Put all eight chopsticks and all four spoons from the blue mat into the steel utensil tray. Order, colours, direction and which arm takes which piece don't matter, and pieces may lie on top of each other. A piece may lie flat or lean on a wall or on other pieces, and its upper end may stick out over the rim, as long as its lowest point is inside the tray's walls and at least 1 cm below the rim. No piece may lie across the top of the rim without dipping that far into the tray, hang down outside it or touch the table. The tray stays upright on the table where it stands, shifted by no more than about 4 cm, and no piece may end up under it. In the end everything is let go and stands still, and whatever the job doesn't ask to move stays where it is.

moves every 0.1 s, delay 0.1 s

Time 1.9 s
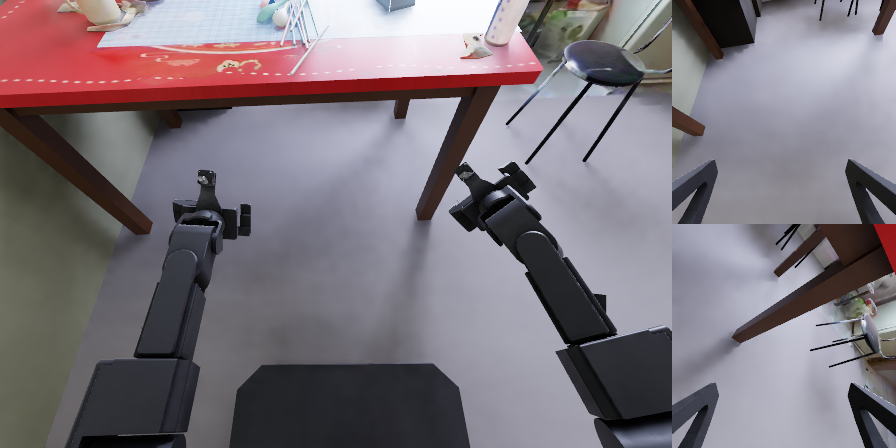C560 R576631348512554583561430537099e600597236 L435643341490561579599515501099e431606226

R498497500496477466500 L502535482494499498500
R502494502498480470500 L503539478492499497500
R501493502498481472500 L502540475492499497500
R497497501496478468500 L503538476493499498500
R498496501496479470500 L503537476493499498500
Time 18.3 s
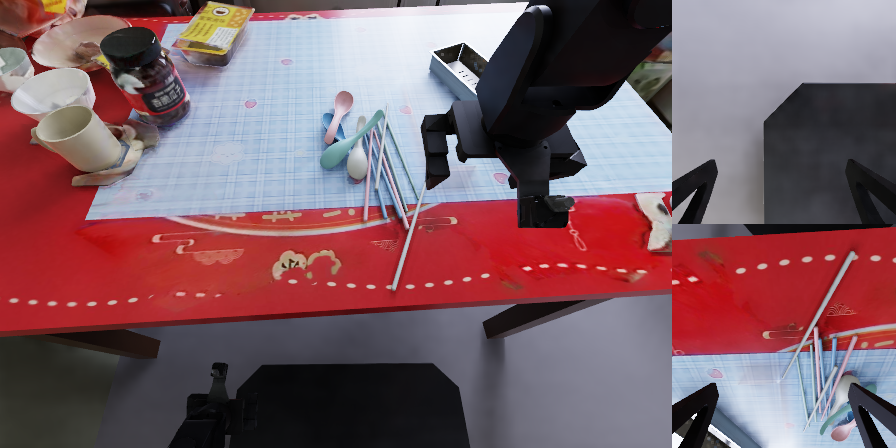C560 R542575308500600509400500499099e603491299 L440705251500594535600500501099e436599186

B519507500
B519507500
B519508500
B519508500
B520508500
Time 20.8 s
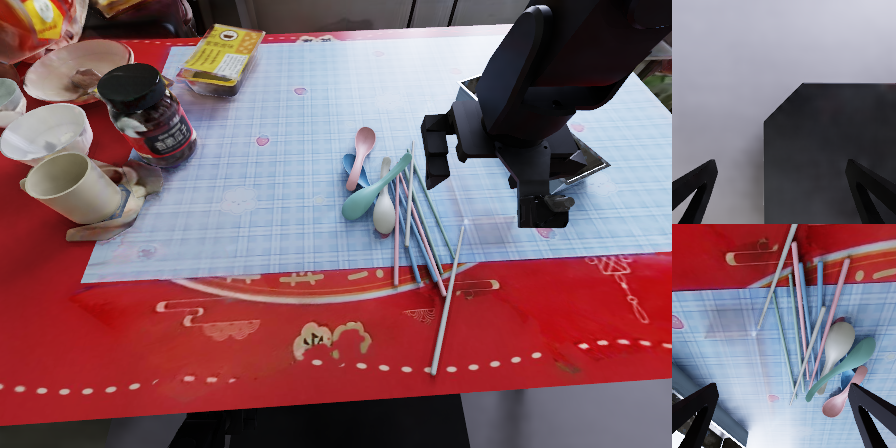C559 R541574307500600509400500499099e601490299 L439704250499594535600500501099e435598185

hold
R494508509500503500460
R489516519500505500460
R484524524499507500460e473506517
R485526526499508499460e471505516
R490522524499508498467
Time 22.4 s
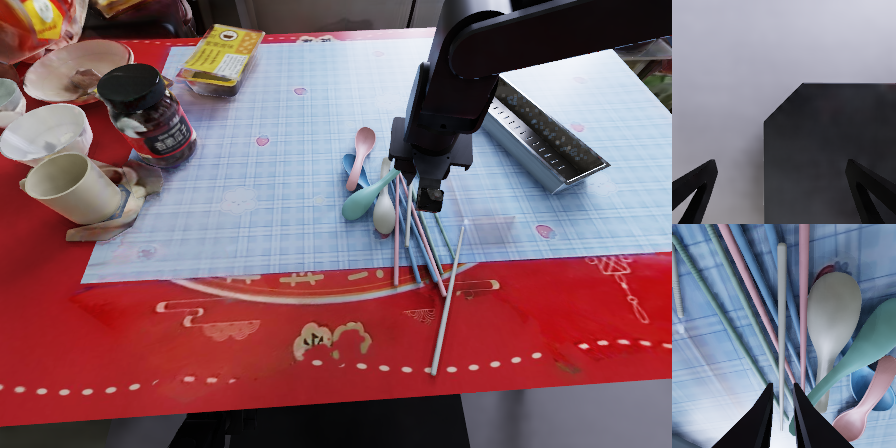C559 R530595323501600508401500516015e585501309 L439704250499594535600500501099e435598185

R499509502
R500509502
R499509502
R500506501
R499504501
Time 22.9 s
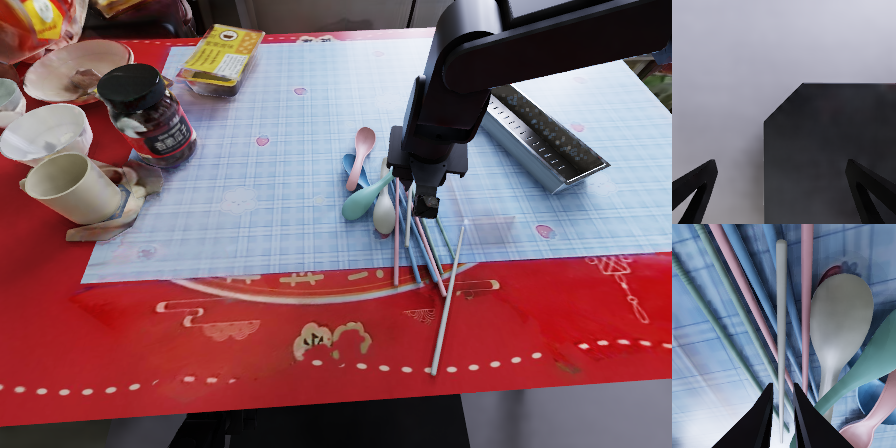C559 R530598323501600508401500516015e585503310 L439704250499594535600500501099e435598185

R499502502
R500502502
R500502502
R500502501
hold
hold
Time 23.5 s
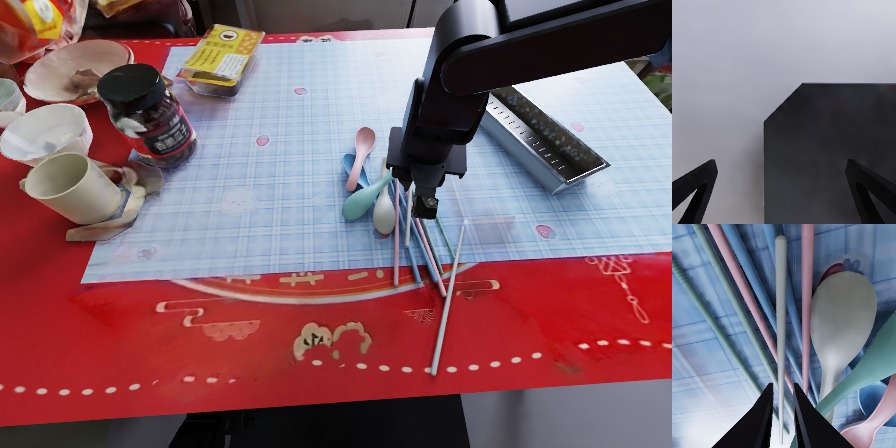C559 R530599324501600508401500516015e584504310 L439704250499594535600500501099e435598185

hold
hold
R500505500
R500510499
R501512497499501499500
R501510498
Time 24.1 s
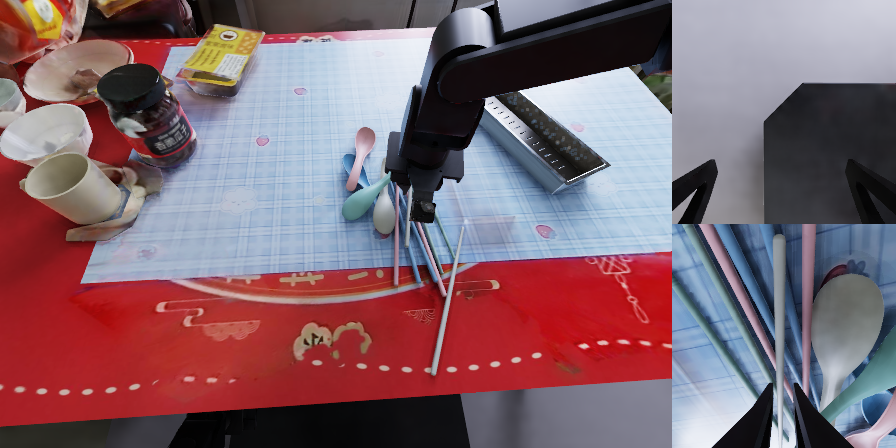C559 R530602323501600508401500517015e584506310 L439704250499594535600500501099e435598185

R500507499e502511501
R500505499e503511500
R499503500
R500502500
R501502500500500500494
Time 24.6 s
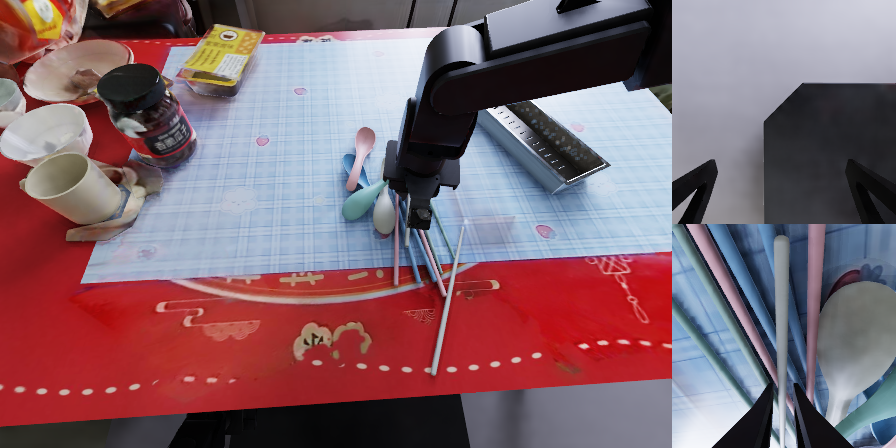C559 R530604323503600508401501516015e584509311 L439704250499594535600500501099e435598185

R501502500500501500494
R501502500500501501491
R501502498499501501493
R502501498
R502501498
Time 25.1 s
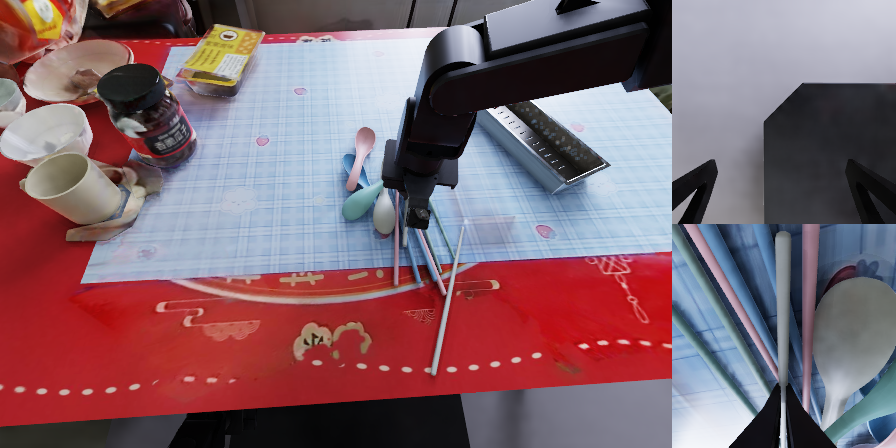C559 R530604324502600509401500516003e584509311 L439704250499594535600500501099e435598185

R502501499
R502501499
R502495499
R501488499
R502476501
R503466505
R511453514
R518447518
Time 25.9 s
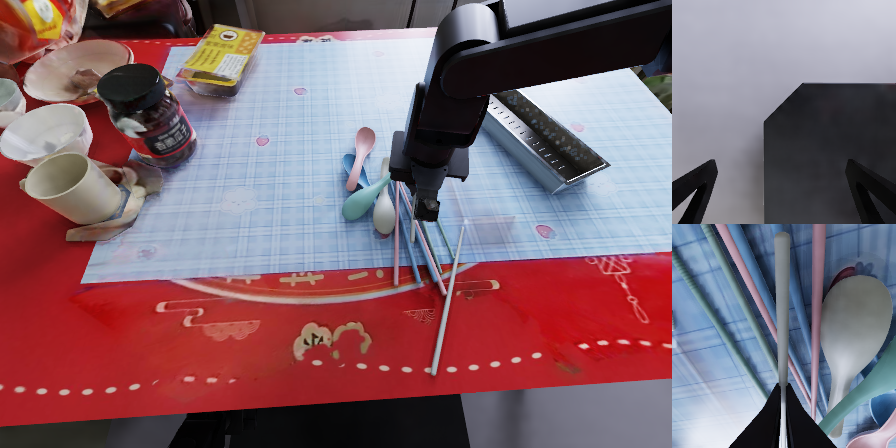C559 R532596323502600504402501518003e587504309 L439704250499594535600500501099e435598185

R515464515504499500497
R505483506503499499497
R499498497
R498498498
R497497499
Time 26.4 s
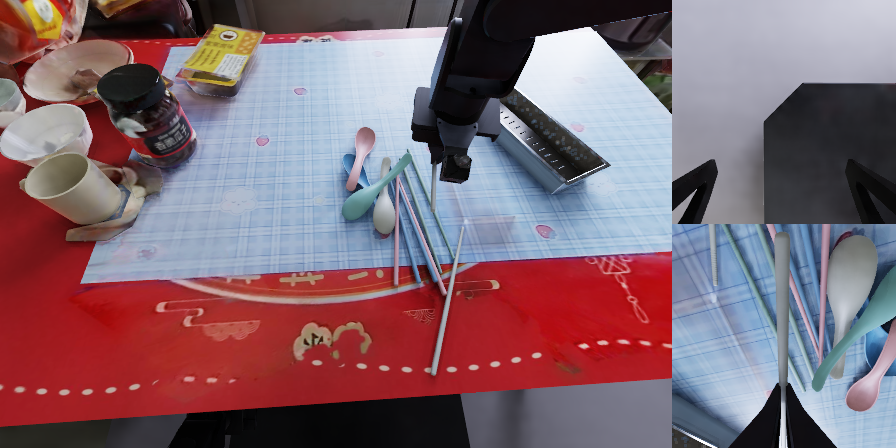C559 R537587328502600508402500519003e591495306 L439704250499594535600500501099e435598185

R497497499
R497497500
R497498500
R498498500
R499499500
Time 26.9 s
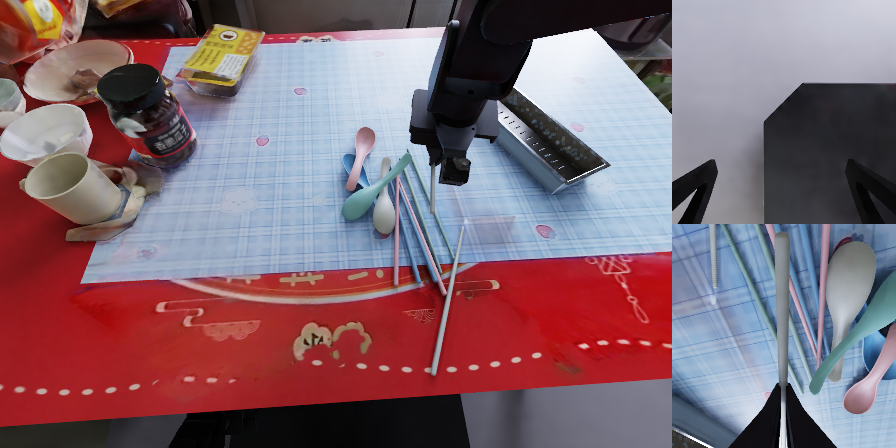C559 R536587327502600508402500517003e591494305 L439704250499594535600500501099e435598185

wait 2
R513499507501495500497
R526499514501490500497
R526498509499496500497
R531499511500497499497e522500489
R531501514500492500497e525503489
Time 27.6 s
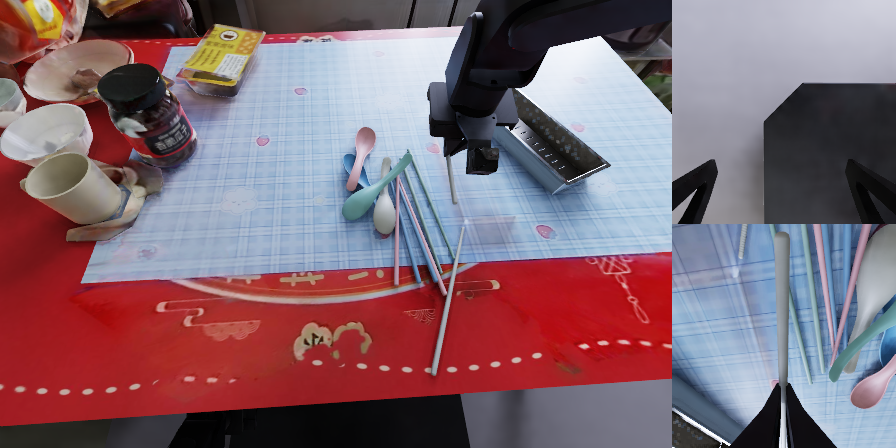C559 R543585333501599510400501502003e594491303 L439704250499594535600500501099e435598185

R538502514499494501497
R541503517499493500497
R541498522501493500497e526503485
R543497525502494499497e529509484
R541500521500496501497
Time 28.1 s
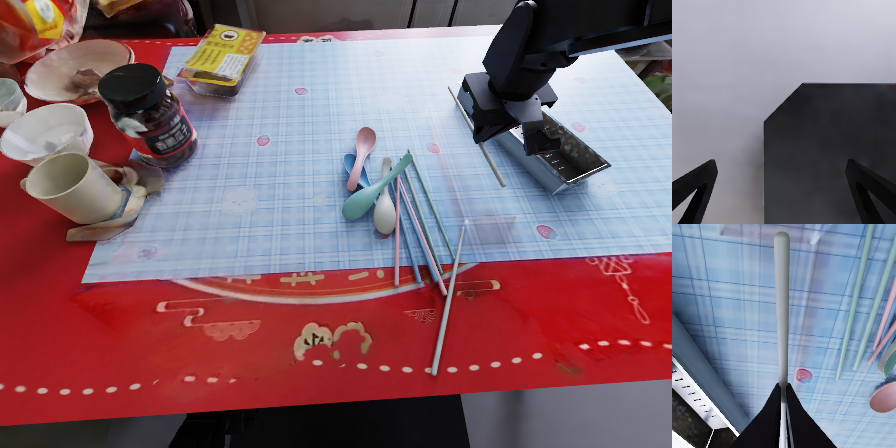C559 R559585341499600509402501482003e604491297 L439704250499594535600500501099e435598185

R539503520500494500497
R542502522501494500497e523514487
R546501522501495500497e527519485
R543503521501496502497
R541501521501495500497
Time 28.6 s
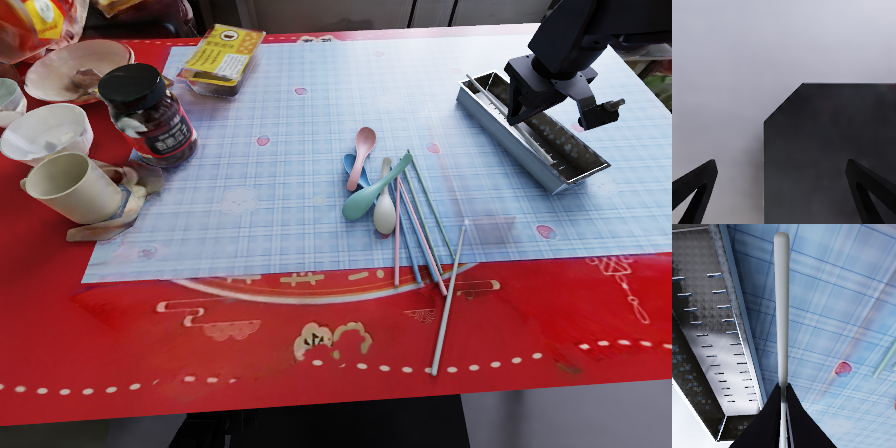C559 R574586349496600508407499463003e614497292 L439704250499594535600500501099e435598185

R542502522501497499497
R545506522501500499497e516524492
R542509517e516528492
R528521510500506503497
R519527508501503501497
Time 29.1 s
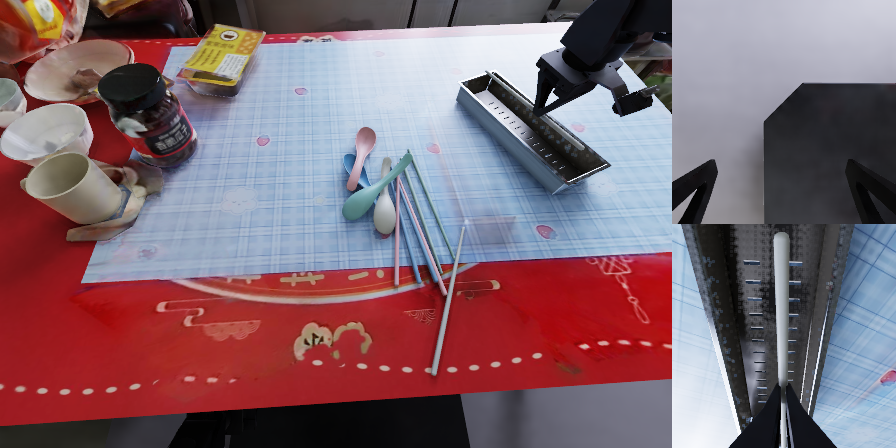C559 R588590356496600507410499456003e618505290 L439704250499594535600500501099e435598185

R513527507
R508530502
R503523502e499520503
R504517501e501518501
R503510501500502501514
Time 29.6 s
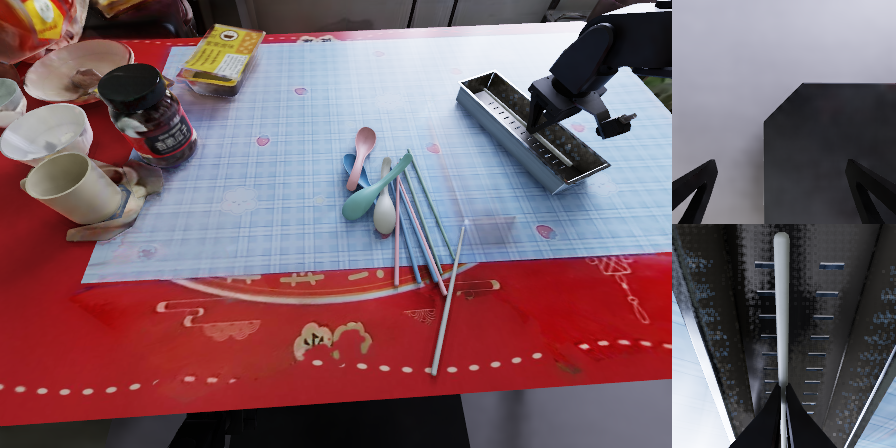C559 R590601358496600508410500457003e618511292 L439704250499594535600500501099e435598185

R506502502500502500510
R505499503501502500507
R504500503
R504500502
R504500502
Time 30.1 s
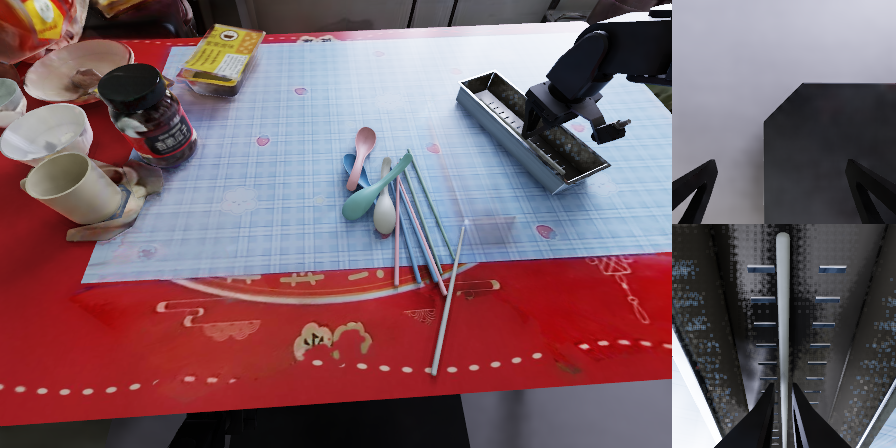C559 R590602358495600508410500457013e618513292 L439704250499594535600500501099e435598185

R505494501
R503489500
R501475500
R502464500
R493453497
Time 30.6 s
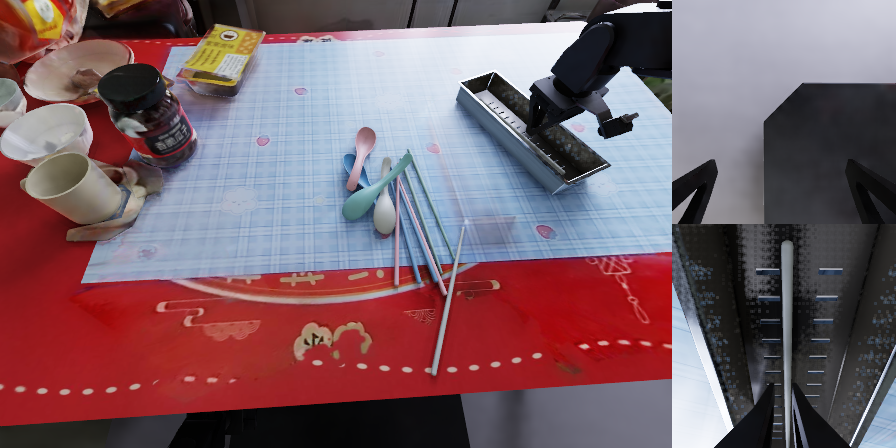C559 R591595358497600508409501458013e619510291 L439704250499594535600500501099e435598185

R484452491
R484471490
R491489495
R499500496
R501502495
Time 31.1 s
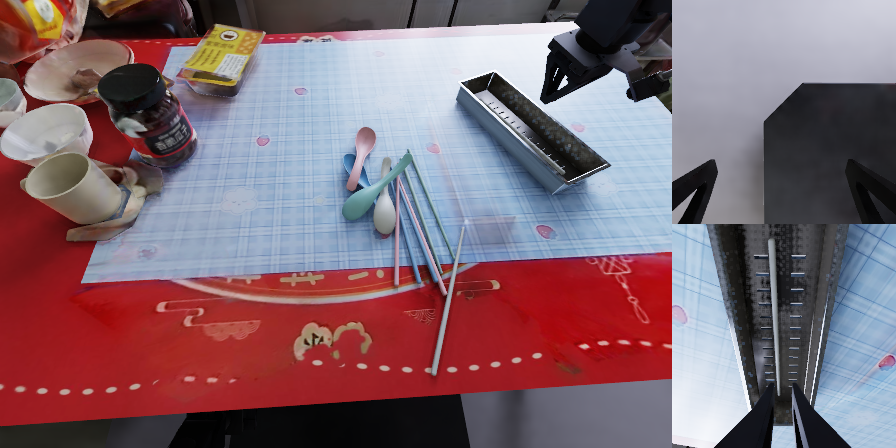C559 R587582357496599511409501458013e621504287 L439704250499594535600500501099e435598185

R501502495
R501502495
R500501497
hold
hold
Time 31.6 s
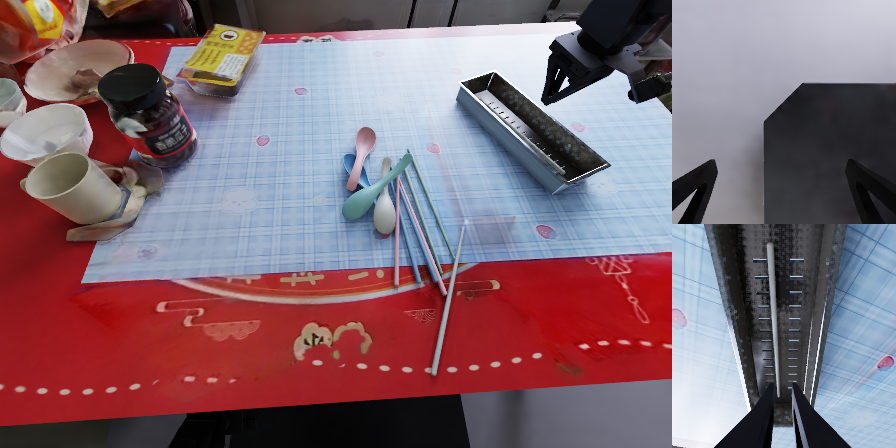C559 R587582356496599510409500458013e622504287 L439704250499594535600500501099e435598185

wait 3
R489501490499503500500
R477502481499506500500
R478501484
R475500484500500501500
R475500482501505500500
R466500476500504500500
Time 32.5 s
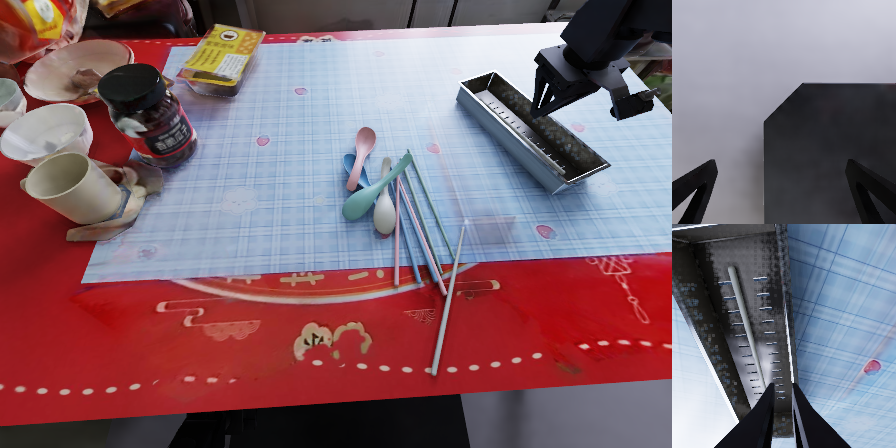C559 R579584348498600509405501470013e622504287 L439704250499594535600500501099e435598185

R463500475500503501500
R462500477500503501500
R460501476500502501500
R460500477500502501500
R460500476500502501500
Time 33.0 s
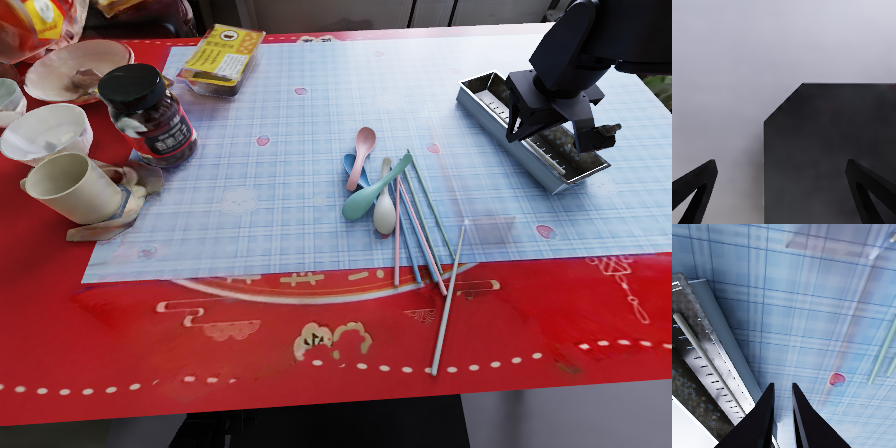C559 R566585336499600508401501484013e619505290 L439704250499594535600500501099e435598185

R461500478501503501500
R461500476500503501500
R462500476500502501500
R462500477501502501500
R461500477500503502500
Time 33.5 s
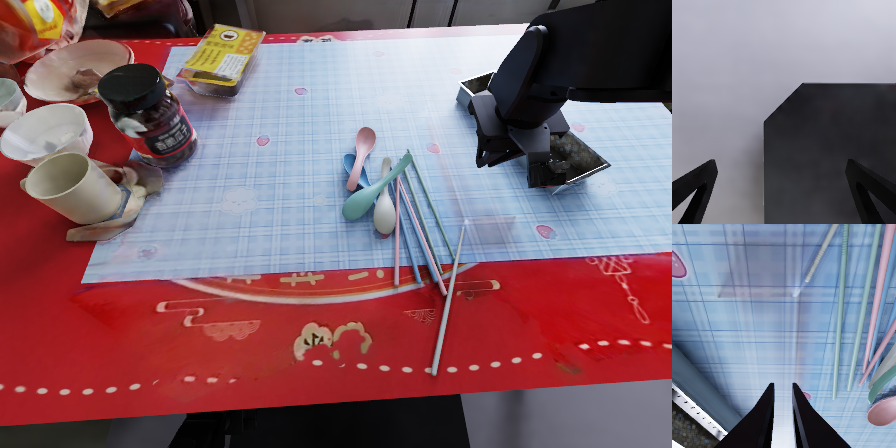C559 R552587324501600508400502496013e612512296 L439704250499594535600500501099e435598185

R461500477500503502500
R461500478501503502500
R461501477500503502500
R461501478501504502500
R466495491505508500500e467483518
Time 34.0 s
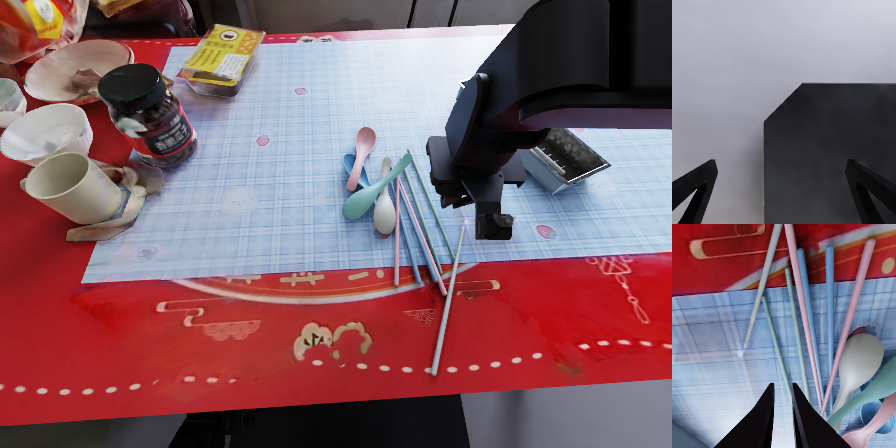C559 R538590308501600505400501503013e601519303 L439704250499594535600500501099e435598185

R466499492504507500500e462478519
R469507492503504499500e459476518
R480508495502500497500
R486507495
R490504499e480485506
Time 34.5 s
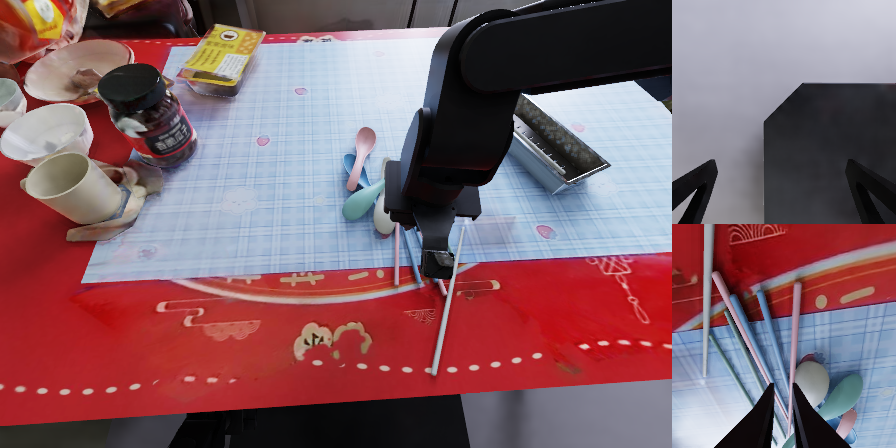C559 R525592301500600506400499509013e588512309 L439704250499594535600500501099e435598185

R494506503e484487504
R498506508504499498500
R497510503
R496510502
R496509503
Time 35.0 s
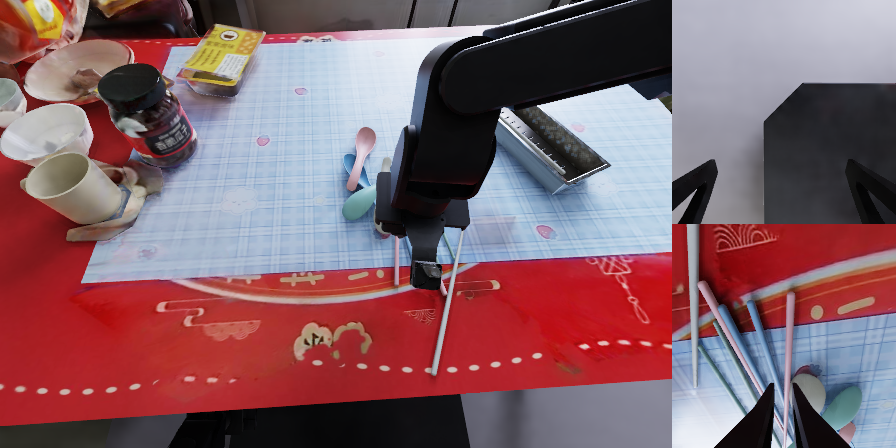C559 R524596301501600506400500509013e584510311 L439704250499594535600500501099e435598185

R496508504e490496503
R495508505e489495503
R498507505
R496502508
R497501506
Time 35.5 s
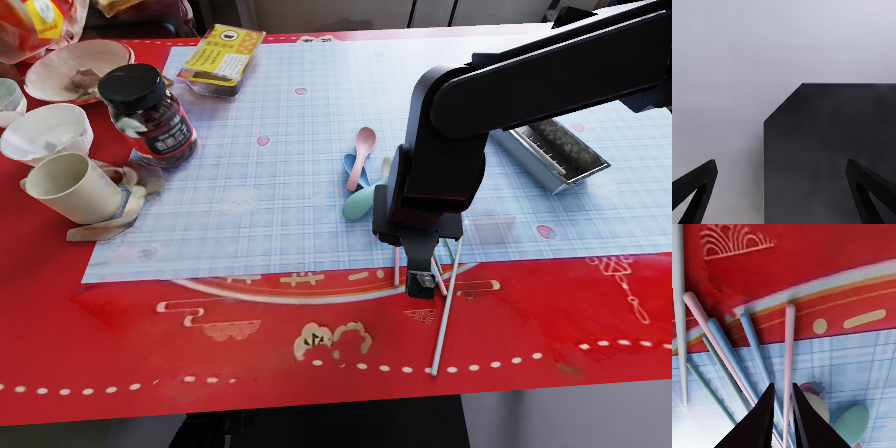C559 R524599300501600506400501509013e582512311 L439704250499594535600500501099e435598185

R496500506
R496500506
R497500506
R497500506
R498500504
R498500503
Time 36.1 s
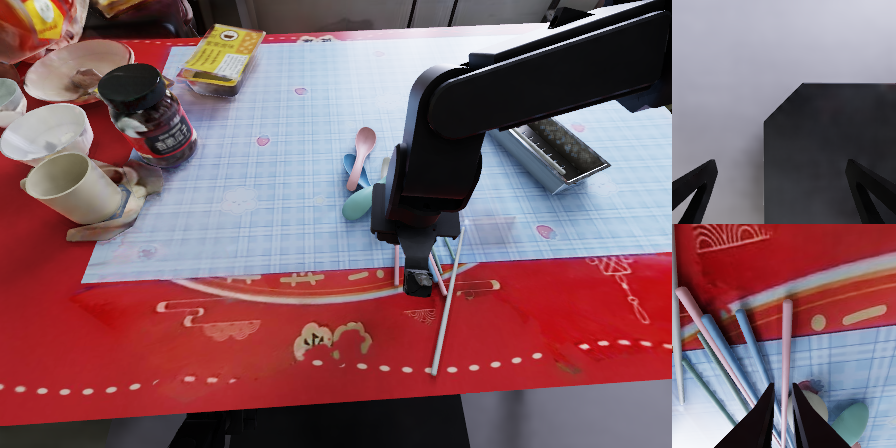C559 R523600301501600507400501509013e582512312 L439704250499594535600500501099e435598185

hold
hold
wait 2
R500504501
R500508502501500501500
R500509500
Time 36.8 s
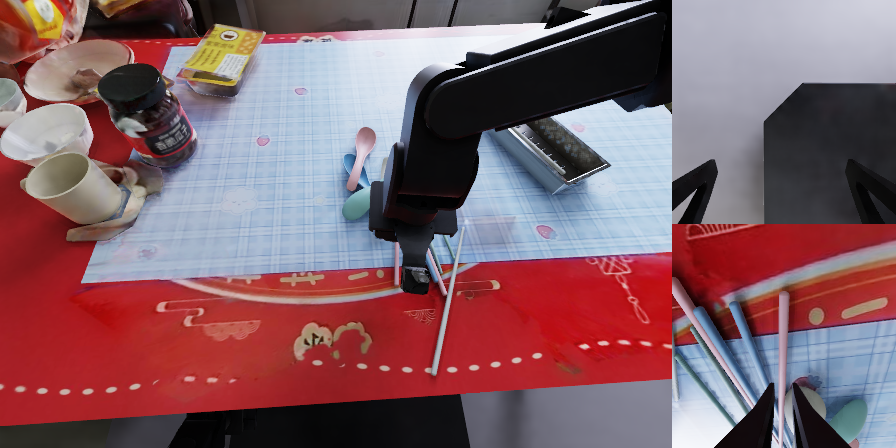C559 R523600303500600510400500508013e581512312 L439704250499594535600500501099e435598185

R502511497
R502509499
R502506499
R502505499
R502505499
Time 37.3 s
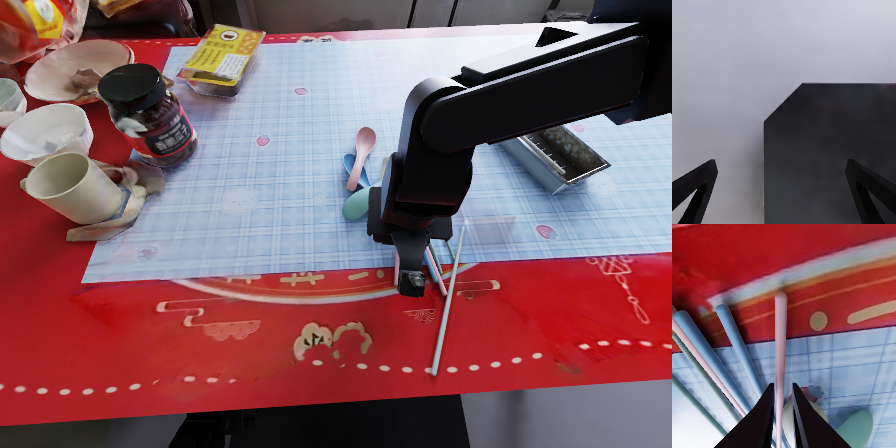C559 R523604303500600509400499508013e581515312 L439704250499594535600500501099e435598185

R502505498e498499500
R502504498e498498500
R502501500500500499494
R502501499500500499495
R501501499500500500493
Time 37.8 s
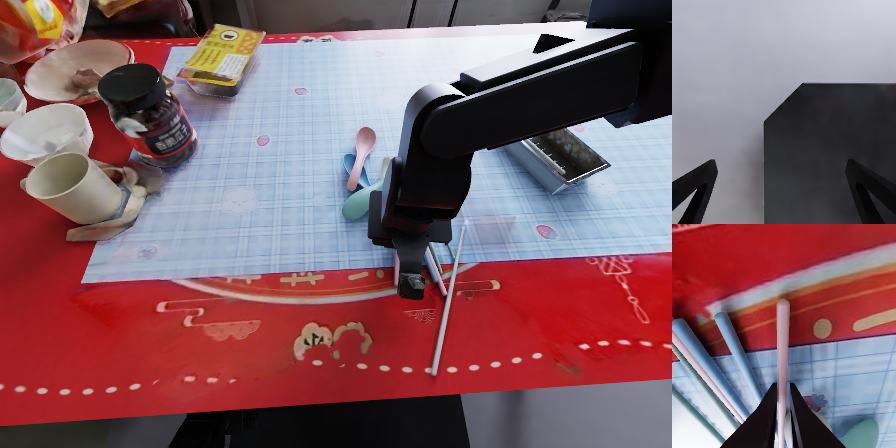C559 R523605302501600508400500509006e581515312 L439704250499594535600500501099e435598185

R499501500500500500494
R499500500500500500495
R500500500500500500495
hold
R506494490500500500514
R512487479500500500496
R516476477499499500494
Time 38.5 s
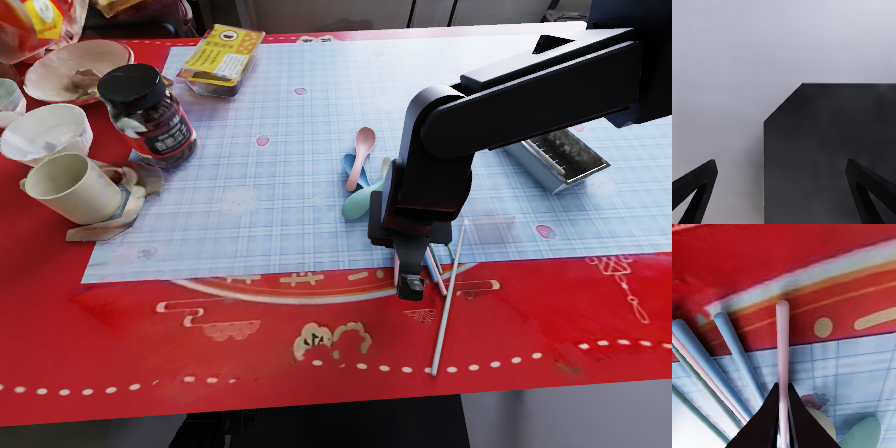C559 R524604299501600509401500510005e582512311 L439704250499594535600500501099e435598185

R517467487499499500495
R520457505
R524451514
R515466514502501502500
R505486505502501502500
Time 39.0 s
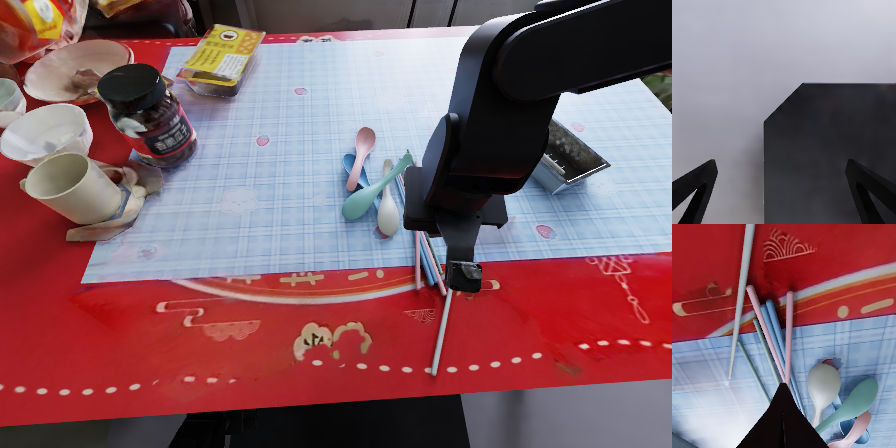C559 R533586302501600510401500511000e590501307 L439704250499594535600500501099e435598185

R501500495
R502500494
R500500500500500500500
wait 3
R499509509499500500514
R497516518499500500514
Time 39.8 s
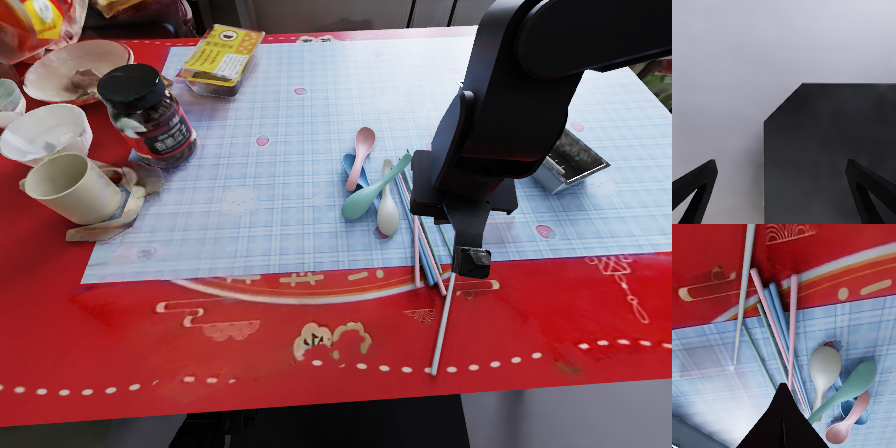C559 R533587303501599510400500509001e592500306 L439704250499594535600500501099e435598185

R496517520499502500512
R496508514e492498503
R497508509e491493503
R502510509
R502511508
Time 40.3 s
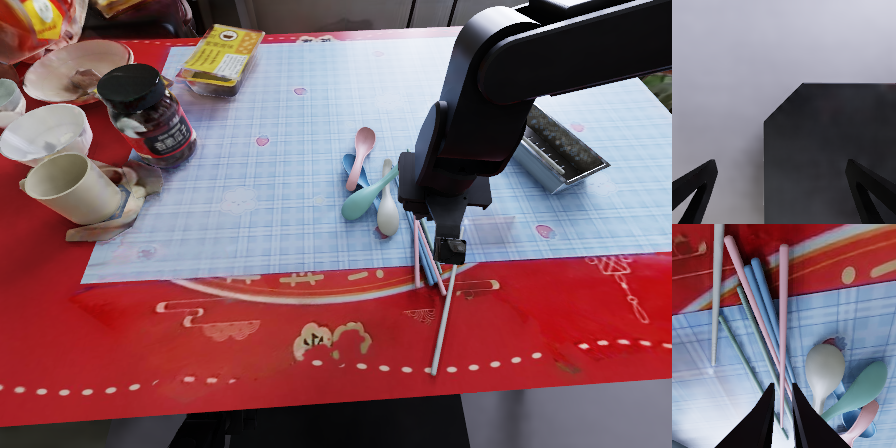C559 R531594308501600509400500510013e590504308 L439704250499594535600500501099e435598185

R500509507
R500510503e494500502
R500508504e494498502
R502506505
R501506507
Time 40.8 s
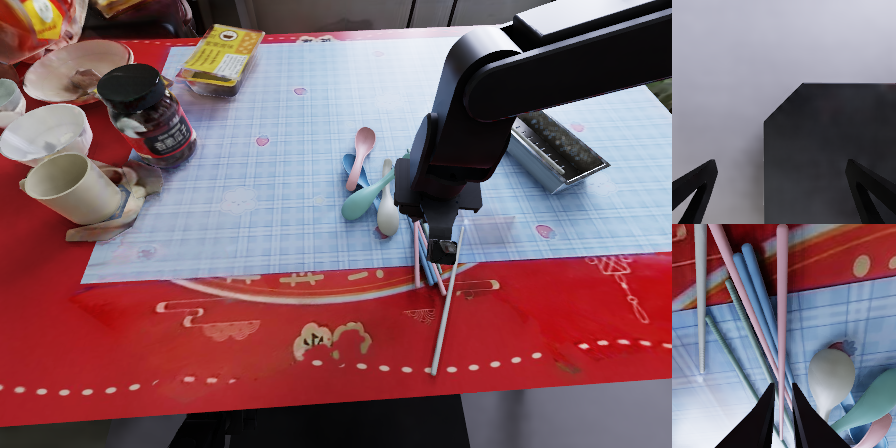C559 R531598310501600509401500510013e588506309 L439704250499594535600500501099e435598185

R501506506
R501504503
R501502501
hold
hold
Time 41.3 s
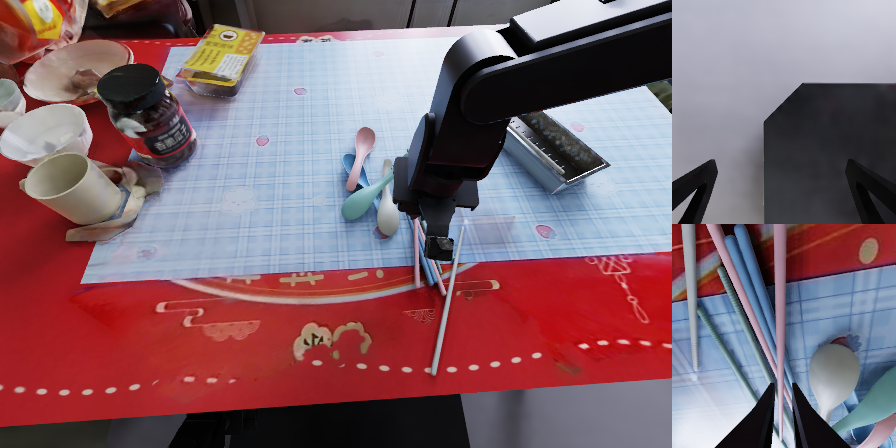C559 R531599311501600509401500510013e588507309 L439704250499594535600500501099e435598185

R501505501499500500500
R501509501
R502511499
R502510499
R501507500
R501506500
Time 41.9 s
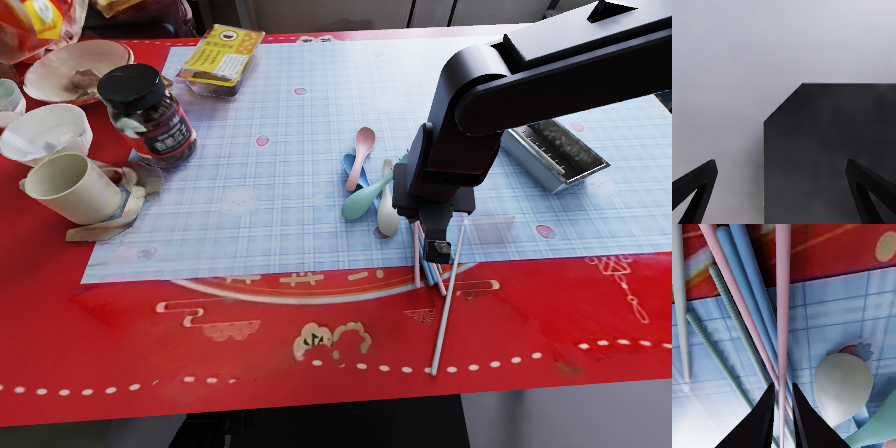C559 R531603312501600508401500510013e587509310 L439704250499594535600500501099e435598185

R500504500
R500503499
R500502500500500499495
R500502499500500499495
R500502499499500500492e502506500
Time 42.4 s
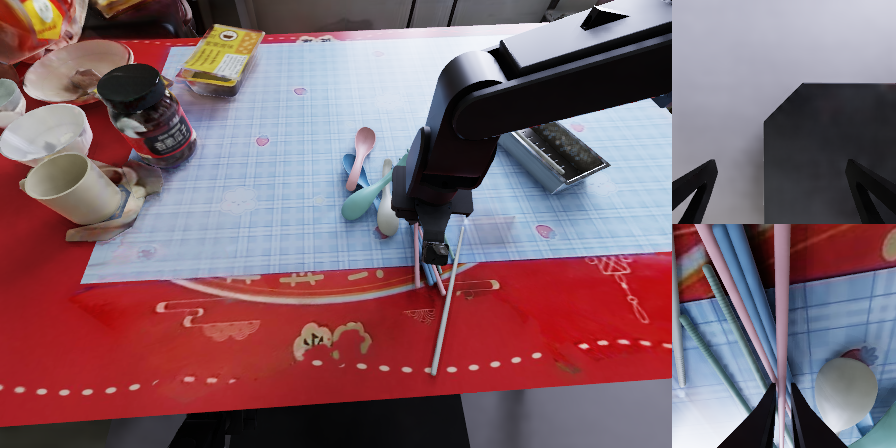C559 R531604312501600509400500510007e587510310 L439704250499594535600500501099e435598185

R501502499499501500494e504506499
R501503498
R502502498
R502502498
R502495498
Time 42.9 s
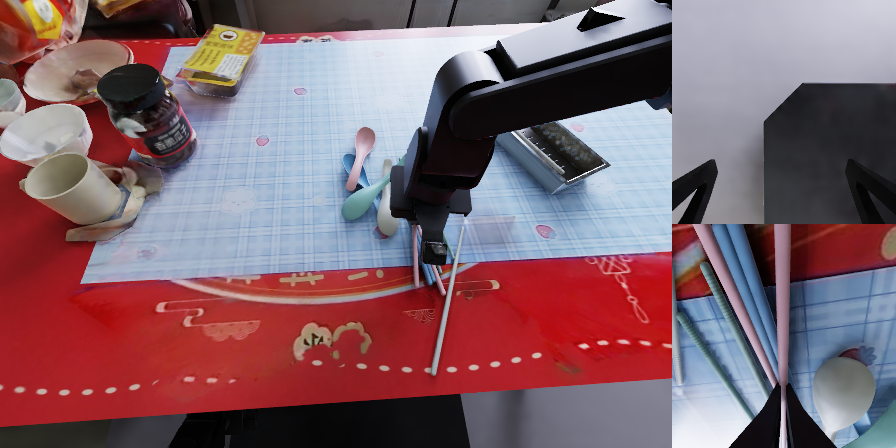C559 R531604312501600509400500510003e587510310 L439704250499594535600500501099e435598185

R502489498
R503477502
R505468506
R511454516503499501497
R519448520
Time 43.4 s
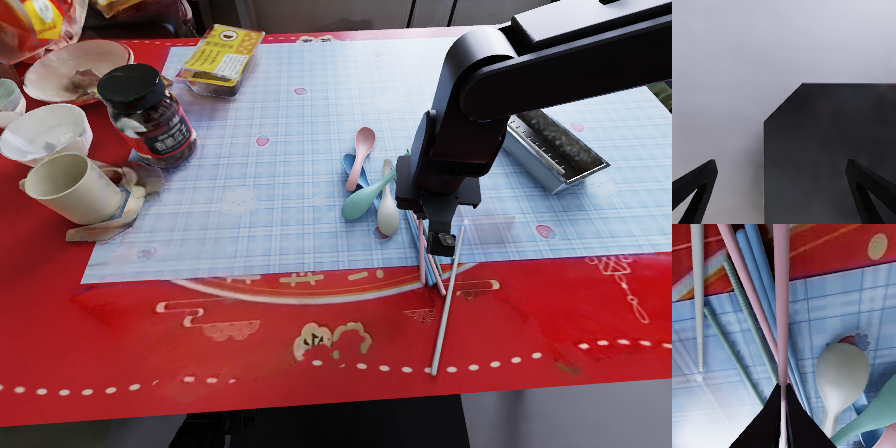C559 R533596312502600504401501511003e590505308 L439704250499594535600500501099e435598185

R515464517504499500497e513465486
R505483507503500500497e504482494
R500497497
R499499496
R498498497
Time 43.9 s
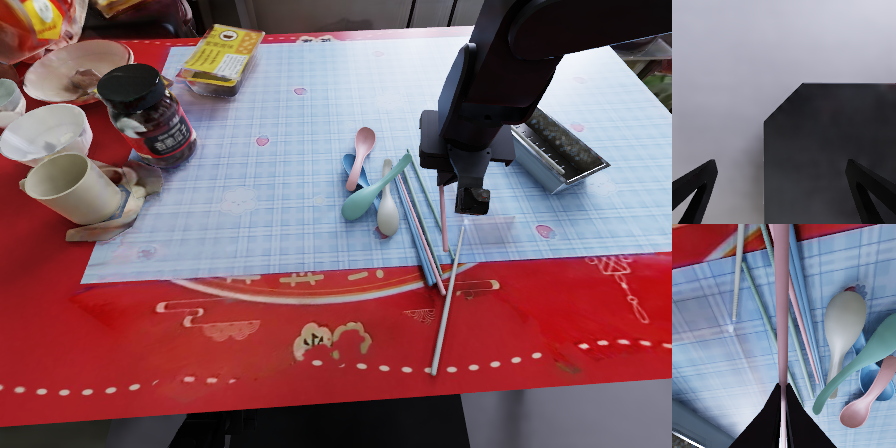C559 R537586318501600508401500513003e594495304 L439704250499594535600500501099e435598185

R498498497
R498498497
R499498499
R499498500
hold
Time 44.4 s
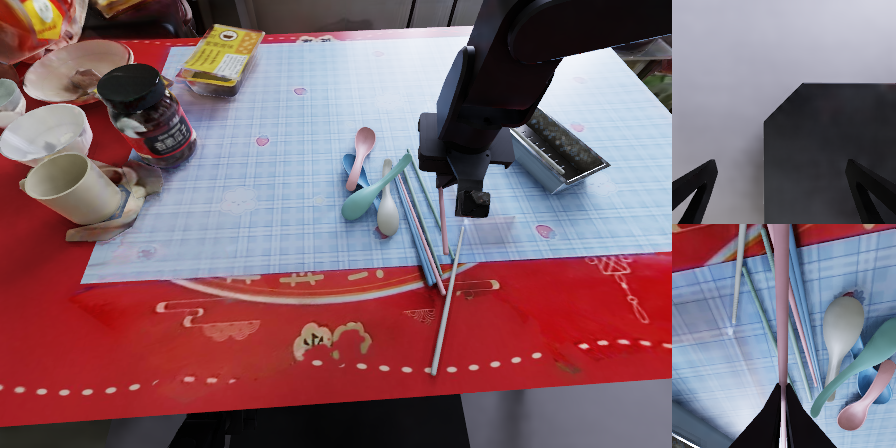C559 R537586317501600508401500511003e594495304 L439704250499594535600500501099e435598185

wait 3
R512499510500496500497
R523499519500492500497
R525499517501497500497
R529499519502497499497e519495488
R529500522501493500497e520498488
R536501523500494500497
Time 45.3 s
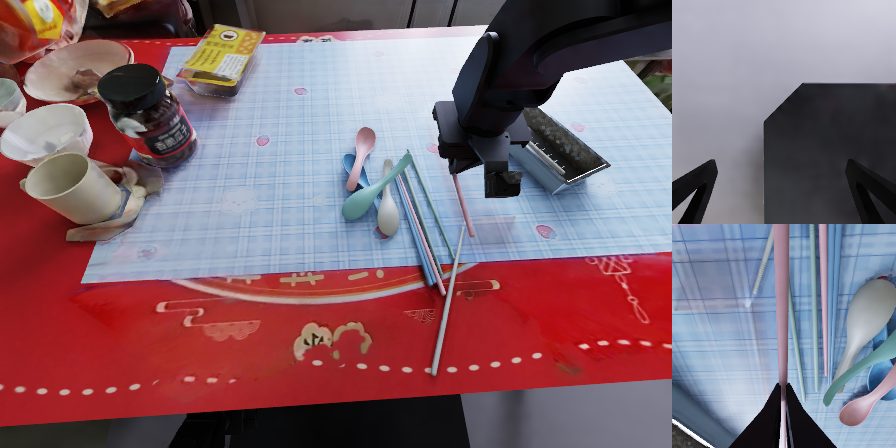C559 R545587324499600507400499494003e599492301 L439704250499594535600500501099e435598185

R528499520
R528497523502499499497e518503490
R529499525501494500497e522509489
R538501529501497501497
R528502520
